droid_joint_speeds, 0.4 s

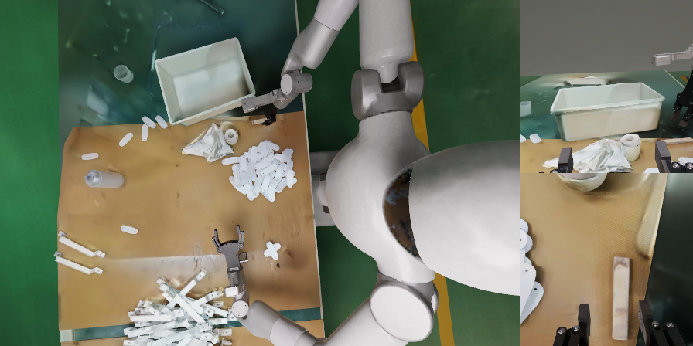R joints -12 102 -44 -131 92 8 -26, 251 -320 82, 40 10 -91, 23 -97 0, 41. L joints -51 45 95 -61 -93 -45 -73, 408 108 218, 10 -98 18, -99 -10 1, 69. Camera 287 -31 994, 0 -7 -100, -100 7 0

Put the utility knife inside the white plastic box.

[-0.02, 0.09, -0.11, -0.02, 0.02, -0.17, 0.01, 0.43, 0.00, 0.00, 0.00, 0.00, 0.00, 0.00, 0.00, 0.00]
